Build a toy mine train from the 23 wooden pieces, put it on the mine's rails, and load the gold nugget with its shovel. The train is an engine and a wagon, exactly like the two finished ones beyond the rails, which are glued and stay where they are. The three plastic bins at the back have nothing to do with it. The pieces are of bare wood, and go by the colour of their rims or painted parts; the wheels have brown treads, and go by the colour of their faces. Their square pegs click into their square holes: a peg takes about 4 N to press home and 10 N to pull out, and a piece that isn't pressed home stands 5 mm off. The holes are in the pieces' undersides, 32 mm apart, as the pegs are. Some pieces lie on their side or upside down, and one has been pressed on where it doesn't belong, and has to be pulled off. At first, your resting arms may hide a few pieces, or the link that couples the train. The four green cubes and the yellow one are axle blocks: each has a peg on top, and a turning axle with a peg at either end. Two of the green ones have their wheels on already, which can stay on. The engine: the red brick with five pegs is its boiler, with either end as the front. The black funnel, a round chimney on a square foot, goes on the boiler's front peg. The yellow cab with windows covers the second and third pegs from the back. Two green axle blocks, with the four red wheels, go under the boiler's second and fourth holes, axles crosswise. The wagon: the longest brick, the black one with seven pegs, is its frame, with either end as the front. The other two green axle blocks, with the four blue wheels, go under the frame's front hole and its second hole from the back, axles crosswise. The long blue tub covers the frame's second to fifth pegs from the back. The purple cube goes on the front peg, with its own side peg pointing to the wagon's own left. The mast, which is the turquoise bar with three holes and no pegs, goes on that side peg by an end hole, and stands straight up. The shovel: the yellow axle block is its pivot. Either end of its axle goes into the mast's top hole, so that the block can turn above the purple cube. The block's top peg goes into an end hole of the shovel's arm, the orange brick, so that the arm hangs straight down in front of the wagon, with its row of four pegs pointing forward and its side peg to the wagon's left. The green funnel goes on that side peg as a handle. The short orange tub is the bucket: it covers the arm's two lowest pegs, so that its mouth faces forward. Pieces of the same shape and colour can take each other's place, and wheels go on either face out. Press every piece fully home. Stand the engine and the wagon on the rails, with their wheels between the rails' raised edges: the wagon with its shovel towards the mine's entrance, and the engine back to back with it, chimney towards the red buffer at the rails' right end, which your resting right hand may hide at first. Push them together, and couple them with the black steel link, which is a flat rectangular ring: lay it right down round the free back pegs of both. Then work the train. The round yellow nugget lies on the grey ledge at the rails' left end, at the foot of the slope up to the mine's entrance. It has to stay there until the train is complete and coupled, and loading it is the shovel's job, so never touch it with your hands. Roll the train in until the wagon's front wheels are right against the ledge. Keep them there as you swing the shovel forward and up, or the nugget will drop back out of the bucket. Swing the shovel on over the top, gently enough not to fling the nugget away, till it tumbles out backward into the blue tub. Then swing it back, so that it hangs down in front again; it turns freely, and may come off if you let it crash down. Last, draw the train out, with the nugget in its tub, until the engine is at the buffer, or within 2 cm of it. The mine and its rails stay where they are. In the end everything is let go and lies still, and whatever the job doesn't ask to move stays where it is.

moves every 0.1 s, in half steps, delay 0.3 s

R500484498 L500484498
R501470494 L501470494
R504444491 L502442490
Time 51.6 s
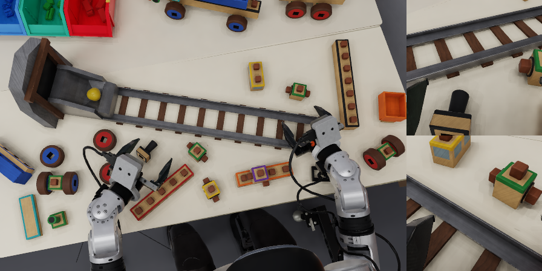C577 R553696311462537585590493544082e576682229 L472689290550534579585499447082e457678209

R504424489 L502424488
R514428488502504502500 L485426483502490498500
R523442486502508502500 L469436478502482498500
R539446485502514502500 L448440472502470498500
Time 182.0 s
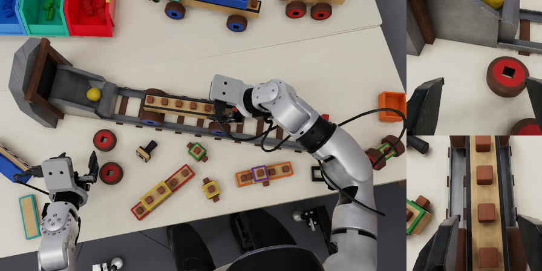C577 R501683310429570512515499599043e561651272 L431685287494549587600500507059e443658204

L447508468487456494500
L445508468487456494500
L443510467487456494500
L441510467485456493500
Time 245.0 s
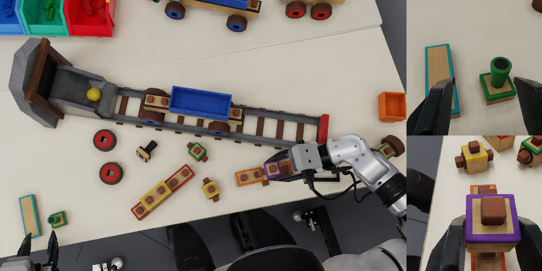C577 R532687275414548482479499598031e594653246 L413691245489539592599503510043e445642191

L480516476487486496500e507502483
L484516479488488498500
L481516480488490498500
L480518474488488498500
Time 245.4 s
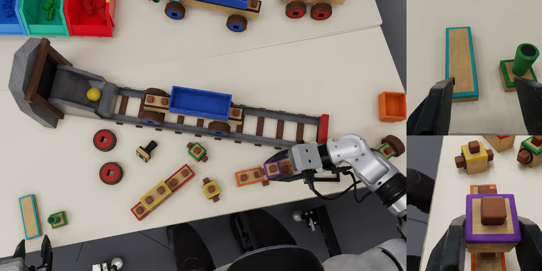C577 R532687275414548482479499598031e594653246 L409693242481544588598500520043e445641191

L480516474488488498500
L486514477488490498500
L489510480490492498500
L493508482492494501500
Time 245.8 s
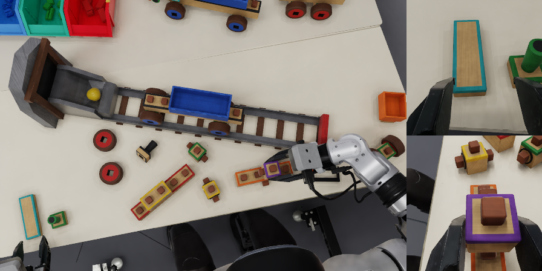C577 R532687275414548482479499598031e594653246 L407694242479546586597500524043e445642190

L495506485494496501500
L494506487494496501500
L494504489
L496504491
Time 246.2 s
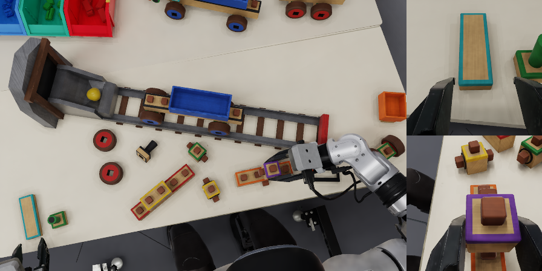C577 R532687275414548482479499598031e594653246 L406695240477549584596500527043e445642190

L497504493
L499504496
hold
hold
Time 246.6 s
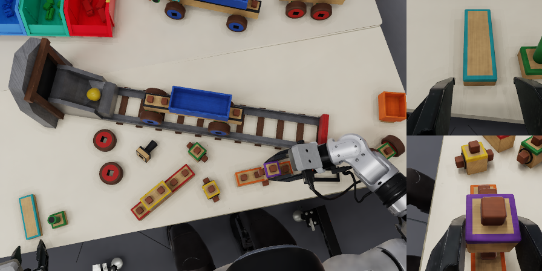C577 R532687275414548482479499598031e594653246 L406696239475550583596501528043e445641190

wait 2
L499504504
L496506509
L496510511
L496512509
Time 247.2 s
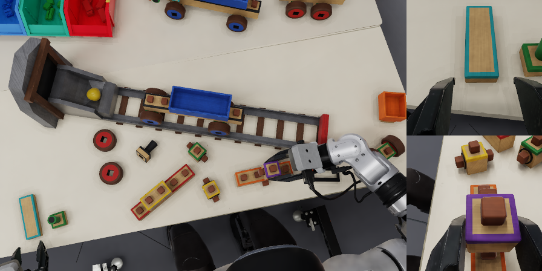C577 R532687275414548482479499598031e594653246 L405696239475550583596501528043e445641190

L499512508500502500500
L499512508e503520496
L499514508
L498512512
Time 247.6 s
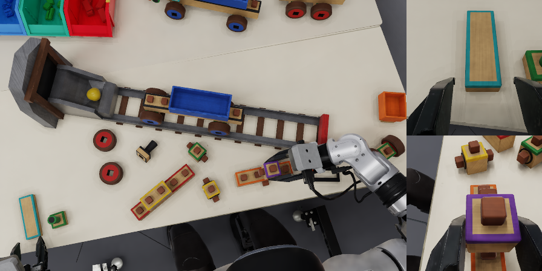C577 R532687275414548482479499598031e594653246 L404697242475550583596500529043e445643191

L495508515
L498510510
L499512508
L498510512
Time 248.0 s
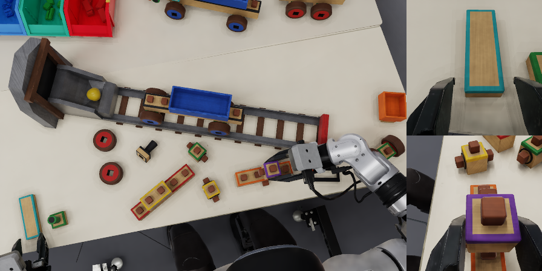C577 R532687275414548482479499598031e594653246 L404699244475549584596500528043e445647191

L498510514
L498512514
L498510510
L498510510
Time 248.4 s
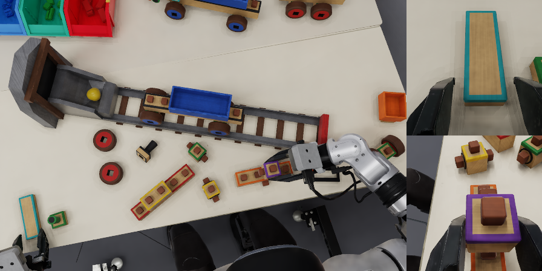C577 R532687275414548482479499598031e594653246 L403700246475549584596500528043e445649192

L498508512
L497510516
L497510516
L500510512
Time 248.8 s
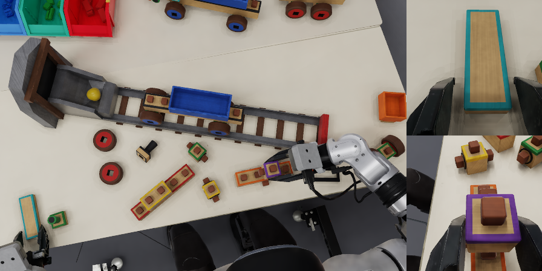C577 R532687275414548482479499598031e594653246 L403702247475550583596500529043e444651194

L501506506
L501502504
hold
L501500504
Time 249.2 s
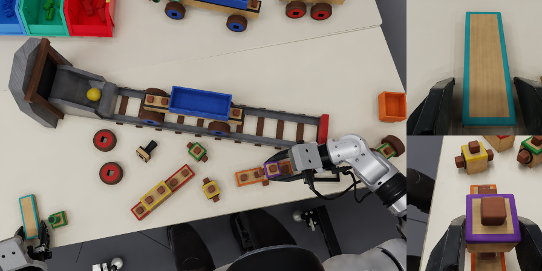C577 R532687275414548482479499598031e594653246 L402703250475550583596500529043e444653195

L503500505
L503498505
L503498505
L503498505
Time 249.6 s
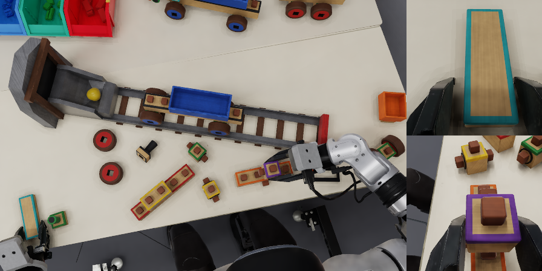C577 R532687275414548482479499598031e594653246 L402704250475550583596500529043e444653195

hold
hold
L500498502500500498460
L500498502500500500460
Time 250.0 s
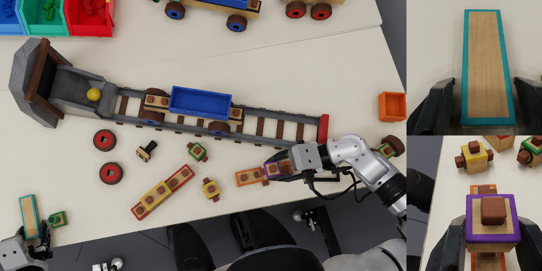C577 R532687275414548482479499598031e594653246 L402704250475550583596500528043e444653195

L498498500500500500470
L500498500500500500470
L500498500500500500470
L498490500
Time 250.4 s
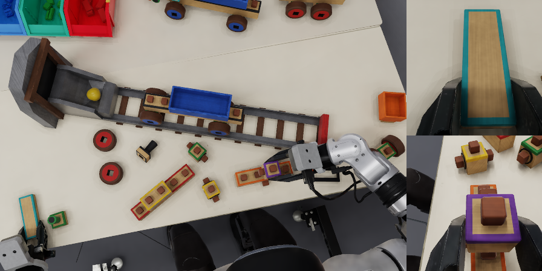C577 R532687275414548482479499598031e594653246 L402704250476550583596500528031e444653195

L498482500
L498468502
L499458504
R490494498497498504490 L510450510513502494490
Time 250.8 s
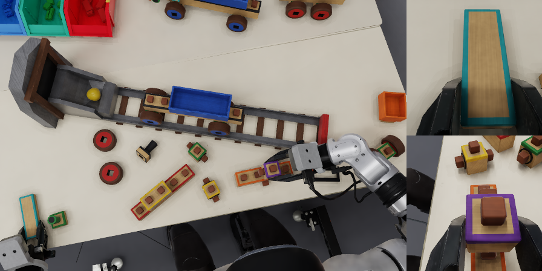C577 R532687275414548482479499598031e594653246 L402703250476551583596500527031e444652195

R480488496495498507490 L522448514523506488490
R469480494488496512490 L531434518533512484490
R463476491485494516490 L537422519536516482490
R473484491488496512490 L525440517529512487490
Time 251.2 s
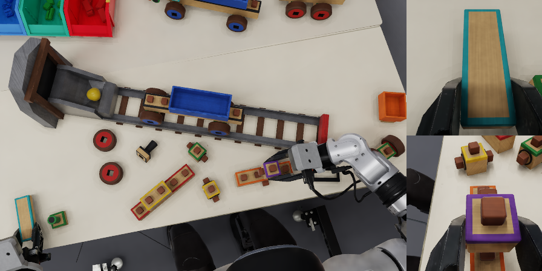C577 R531686275414548482479499598031e593653247 L403697249478551583596499527031e444646194

R477486492486496510490 L527436521529512487490e511500475
R473484491486496512490 L531432518531512485490e513506472
R475486493488496510490 L528442511525512488490
R477488494488498510490 L529436519525514488490
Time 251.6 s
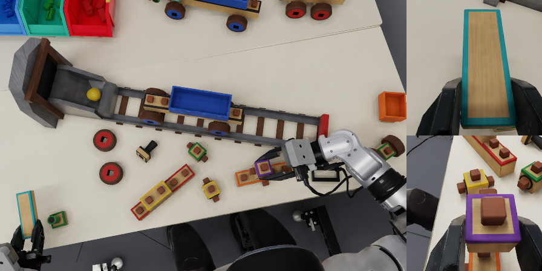C577 R526682275411540477476503597031e592655249 L408687252489538592597486518031e445642191

R475486493486496510490 L531430520527514487490
R475486493488496510490 L527434517525512486490e511506482
R475486493488496510490 L529430519525514486490e511512482
R475486493488496510490 L533428518523516484490
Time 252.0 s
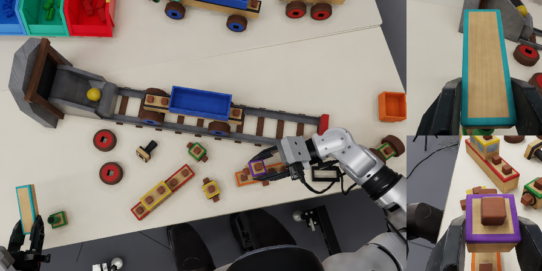C577 R522679274409533474474507596031e590657251 L413678254498526597597477508031e446643188

R473484493488496512490 L533430518521516486490
R475484493488496510490 L535424521523516484490
R473484493486496512490 L537422521525516484490e506514491
R473484493488496510490 L539422519523516484490e506522491
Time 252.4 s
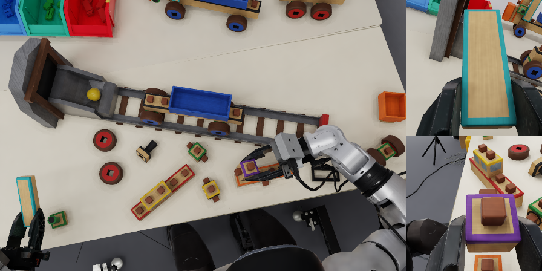C577 R518676274408525470472511595031e588659253 L419667257508513599595468496031e448643186

R473484493488496512490 L544426516521518484490
R473482493488496510490 L552432516517520485490
R472484495488496512490 L550432513519518483490
R472482495488496510490 L562440505521520484490e510530492
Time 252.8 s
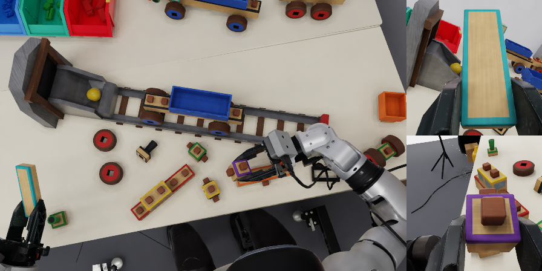C577 R513673273407517467469515594031e585661255 L425655261518498598590461483031e448644185

R471482493488494512490 L570452496519520483490e517544487
R473482493488494510490 L575464491517520485490
R471482493488494510490 L582490486508522491490
R473482493488496510490 L583504480509522496490
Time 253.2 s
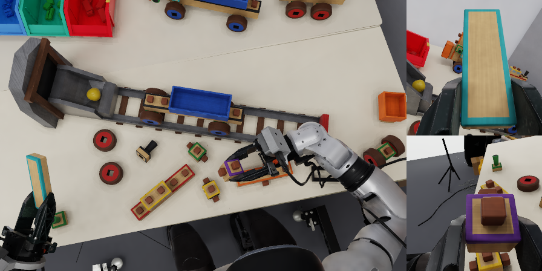C577 R509670273407509464466519592031e582662256 L434645263528485595583455468031e449646184

R469482492488496510490 L584512477509522497490e532546481
R469480492488496510490 L586520483508524501490e528550491
R467478492488494512490 L591526492507526505490
R469480490488494512490 L592530496504528509490
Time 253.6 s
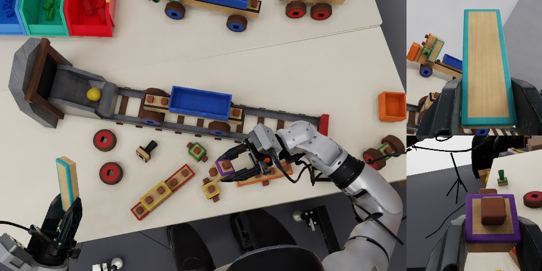C577 R504667272408500462463522590031e579664258 L447643261538478590576453456031e453652182

R467478492488494512490 L588518508508530510490
R463474491488494512490 L586506520510532510490
R467478490490494510490 L571502521509528508490
R469480490490494508490 L561498523507526507490
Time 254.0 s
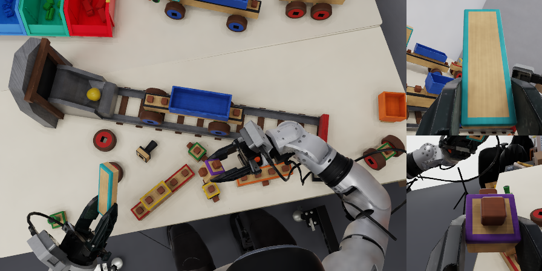C577 R499663271409491460459525588031e574666260 L461647260551475582570457443031e456660182

R471480491490496508490 L552494526505524505490
R471480491492496509490 L548492525505522505490
R477484490493496507490 L537496521504516503490
R483488491495496503490 L524498513502510502490
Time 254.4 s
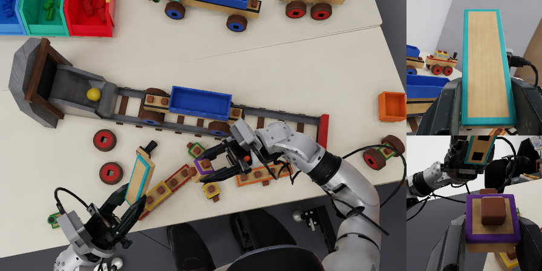C577 R494659271410483459456527586031e570667261 L473647265566475571562465430031e452662188

R485490491495496503490 L520496512502510500490
R485490491497496504490 L519496509502510500490
R485490491497494504490 L519494509502510500490
R487492492497494504490 L517496509500508500490
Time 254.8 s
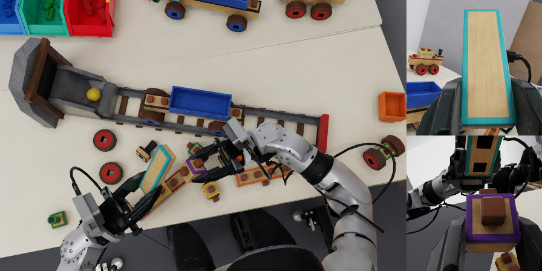C577 R491657270411479460455529584031e567668262 L479646269573476564556469423031e448663195

R487492492497496504490 L517496509502508500490
R488492490497496504490 L517494509502508498490
R488492490 L515496507502508498490
R490492490 L511498504
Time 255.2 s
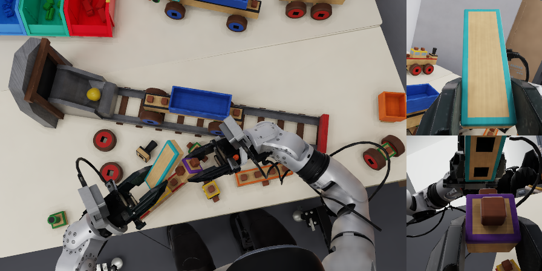C577 R490656271412476459454529584031e566668263 L482645271577477560553470421031e447662198

R494496491 L508498499
R496496491 L504498499
R496498491 L504496499
R496498491 L505496497
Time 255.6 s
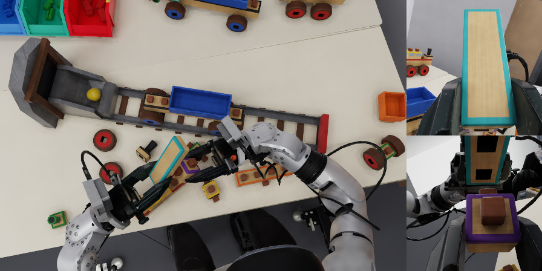C577 R489655270412475460453529583031e565668263 L483644272578476557551471419031e446663201

R495498493 L505496497
R497498493 L505496497
R499498496 L504498499
L502498498
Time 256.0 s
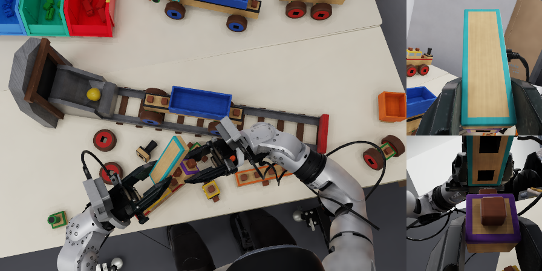C577 R488655270412475459453529583031e565668263 L483644272578476557551471419031e446663201

hold
hold
hold
L504502501
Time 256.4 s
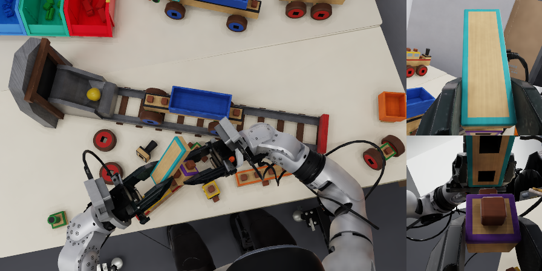C577 R488654269413475458452529583031e564668263 L484644272579476556550471418031e446663202

L510506502500504500490
L509508504
L509510506
L507512505
L505510505
L504508503
L502504502
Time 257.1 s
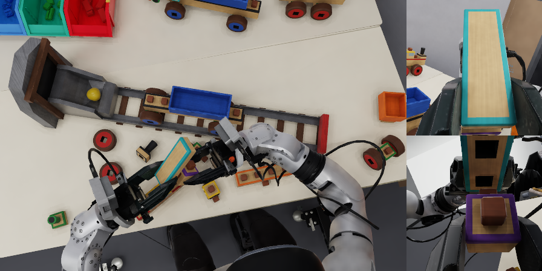C577 R488654269413475458452529583031e564668263 L486645272580475554547471417031e446664202

hold
hold
hold
hold
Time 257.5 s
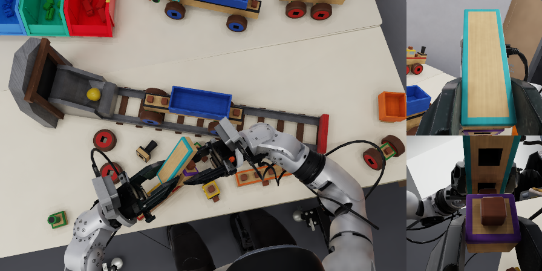C577 R488654269413475458452529583031e564668263 L486646272580475555548471417031e446664203

L502502500
hold
L504504501
L504504501
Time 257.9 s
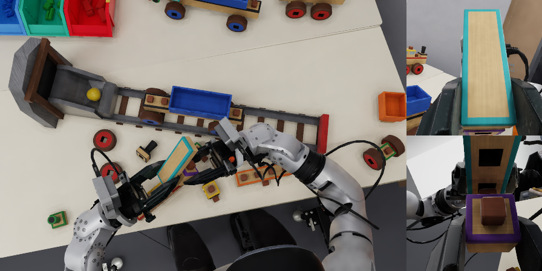C577 R488654269413475458452529583031e564668263 L486646273580476555548471417031e446665203

L504506501
L504504501
L504504501
hold
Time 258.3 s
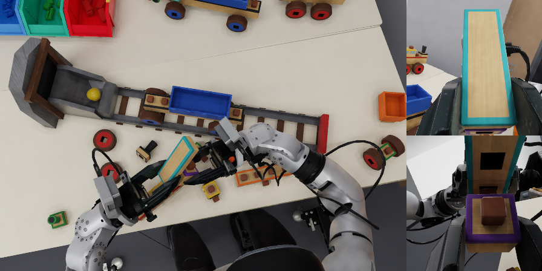C577 R488654269413475458452529583031e564668263 L487647273580476555548471417031e447665203

hold
hold
hold
R500496500500498502490 L506506499
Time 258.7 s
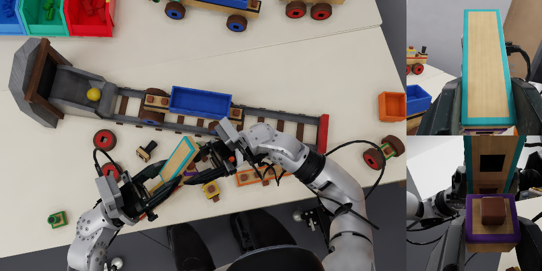C577 R488654269413475458452529583031e564668263 L487647273580475555548471417031e447665203

R498494498 L510512500498500500490
R498490498501498504490 L512516500496502501490
R498486498501498506490 L512520500493502503490
R496482497503498509490 L513522498491504503490
R497480495503498509490 L514526499491504504490
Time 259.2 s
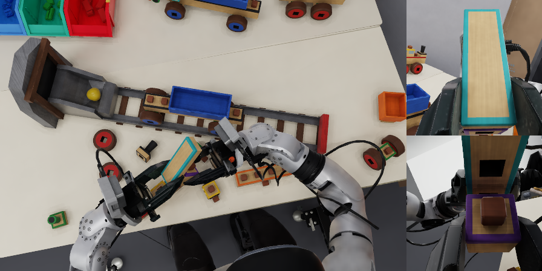C577 R488654269413475458451530582031e564668263 L488648273580475555548471417031e447666203

R496480497503500509490 L511522498491504503490
R497480495503498509490 L511520498491504504490
R497480495503498509490 L509518496491504503490
R497480495503498509490 L507518495491504503490
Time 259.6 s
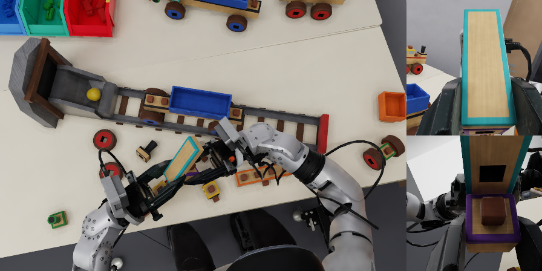C577 R488655269413475458451530582031e564668263 L489649273579475555548471417031e448667203

R497480495503498509490 L507518495491504503490
R498486498503498507490 L505512497493502503490
R500492498501500504490 L503506496496502501490
R500498500500500500490 L500502498500500500490
R500500502 L498498500
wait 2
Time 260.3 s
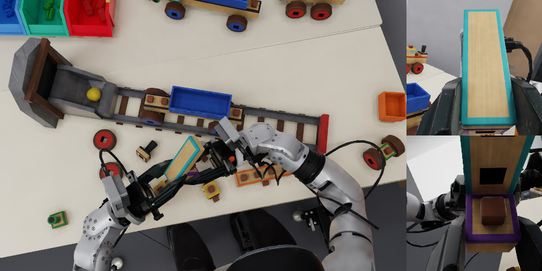C577 R488655269413474458452530582031e564668263 L489649273579475556549471418031e448667203

hold
hold
hold
hold
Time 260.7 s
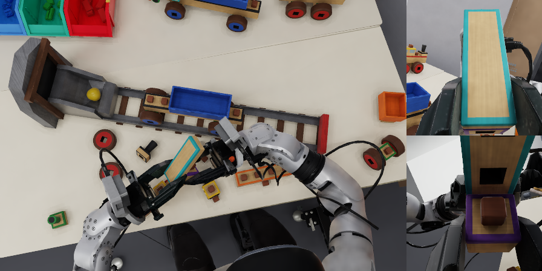C577 R488655269413474458451530582031e564669263 L489649273579475556549471418031e448667203

hold
L500502498500500500514
L500502498500500500514
L500502498500500500512
hold
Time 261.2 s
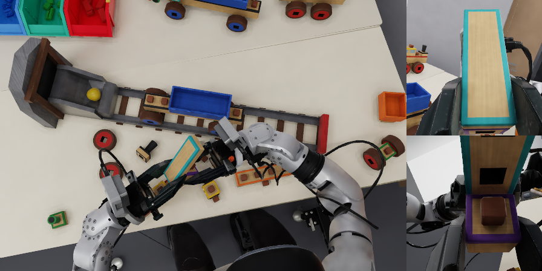C577 R488655269413474458451530582031e564669263 L489649273579475556549471418031e448667203

hold
hold
hold
L487502492
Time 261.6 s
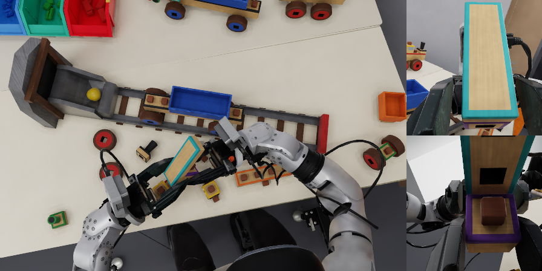C577 R488654269414474457451529582031e564668263 L489650273580476555548470418043e448667203

L475506483
L453512469
L438514462
R509506504505504493490 L448506482504502511500
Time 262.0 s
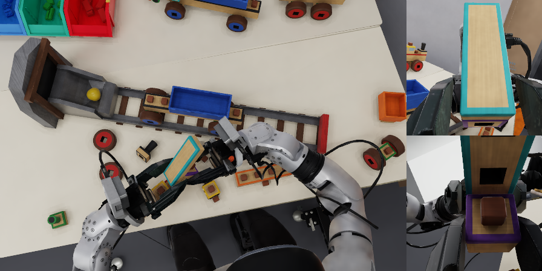C577 R488654269413474457451529582031e564668263 L488650272580476555548470418043e448666202

R517512507510508488490 L466496508507506519500
R526518511517512483490 L481490529506512532500
R530520512522512480490 L481492537501514537500
R532520514524514478490 L487496538499514540500
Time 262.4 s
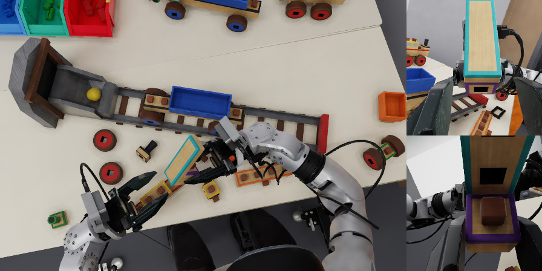C577 R489655270412477458453529583031e565668263 L480652268581478554548472417043e448663198

R534520514524514478490 L489498537499512540500
R534522514524514478490 L496498534499512540500
R534522516524514478490 L498496532499512540500
R534522516524514478490 L505500529499512540500
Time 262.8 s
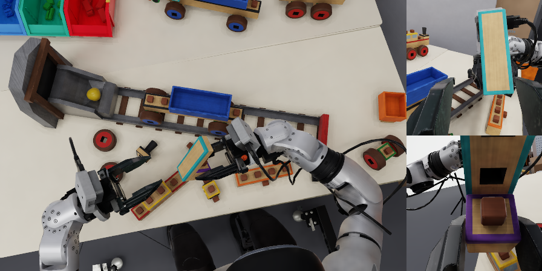C577 R494659272407493464463524590031e572664262 L478649274589495546545488411043e442657208

R535522519525514476490 L509502526499512540500
R535522519525516476490 L518506524496512542500
R535520519525516476490 L520508522496510542500
R535520519524516478490 L525512519496510542500
